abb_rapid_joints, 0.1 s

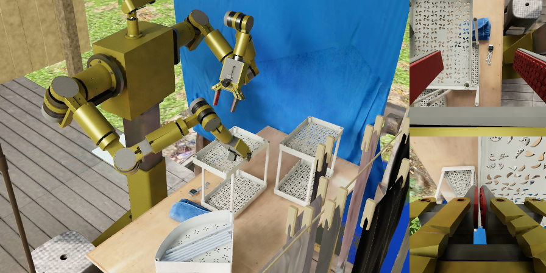R joints -34 87 -148 80 65 -72 -24, 534 0 306, 7 63 -77, -99 10 -1, 2. L joints -145 -99 128 -116 -65 127 3, 359 104 417, -3 -42 -91, -100 7 -1, 80. Camera 1217 -1297 1401, -46 68 -56, 83 56 0
T_ROB_R: MoveAbsJ [-34.1,87.1,-147.9,79.9,64.7,-71.7,-24.1], vmax, fine, tool0;
T_ROB_R: g_MoveTo 2.4;
T_ROB_L: MoveAbsJ [-144.6,-99.2,127.6,-115.7,-65.2,126.5,2.6], vmax, fine, tool0;
T_ROB_L: g_MoveTo 80.4;

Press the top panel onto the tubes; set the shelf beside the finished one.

T_ROB_R: MoveAbsJ [-33.0,96.7,-148.6,72.5,60.3,-71.9,-22.8], vmax, fine, tool0;
T_ROB_R: g_MoveTo 0.0;
T_ROB_L: MoveAbsJ [-144.2,-99.2,127.9,-116.2,-65.1,126.6,2.4], vmax, fine, tool0;
T_ROB_L: g_MoveTo 83.0;
